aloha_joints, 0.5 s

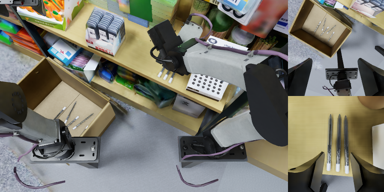R joints 33 83 41 -19 33 56, 292 -119 502, 64 -23 -73, -47 -87 -13, 49. L joints 11 86 109 -86 6 10, 278 271 755, 46 -2 -89, -1 -100 2, 87. Camera -116 -5 1154, 39 -2 -92, -1 -100 1
[0.197, 1.500, 1.905, -1.510, 0.111, 0.172, 1.00, 0.582, 1.448, 0.715, -0.333, 0.577, 0.969, 0.57]

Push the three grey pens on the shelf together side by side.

[0.197, 1.500, 1.905, -1.510, 0.111, 0.172, 1.00, 0.584, 1.489, 0.738, -0.317, 0.600, 0.965, 0.78]
